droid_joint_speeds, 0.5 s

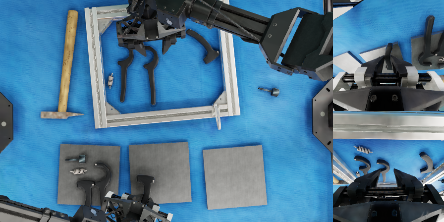R joints -26 49 -32 17 84 54, 175 20 37, -34 -3 -94, 11 -99 -1, 40. L joints -30 26 5 13 55 72, -193 48 50, 12 -17 -98, 33 94 -12, 16. Camera 1 -3 836, 2 -1 -100, -2 -100 1

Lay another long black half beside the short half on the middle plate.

[0.00, 0.00, 0.00, 0.00, 0.00, 0.00, 0.37, 0.00, 0.04, 0.02, 0.01, -0.09, -0.02, 1.00]
